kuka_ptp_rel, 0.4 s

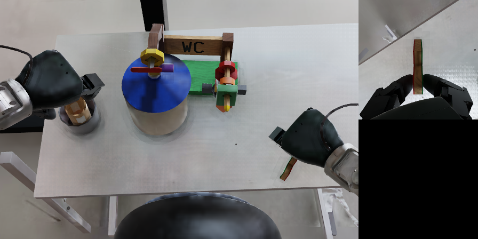R joints -77 -70 128 -7 -19 21 -41, 293 -193 59, 25 -12 -96, 50 87 3, 10, tips -13 78 128, -13 96 126, -50 44 61. L joints -55 79 -56 16 31 -37 8, 332 215 163, 2 -1 -100, 50 -87 2, 52, tips 31 54 123, 34 116 129, 53 42 46. Camera -8 5 766, 46 3 -89, 1 -100 -3

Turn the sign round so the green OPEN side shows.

R: PTP_REL {A1 -0.99, A2 6.80, A3 -0.54, A4 18.51, A5 -9.08, A6 -19.43, A7 -9.07}
R: GRIP(0.0)
L: GRIP(58.4)
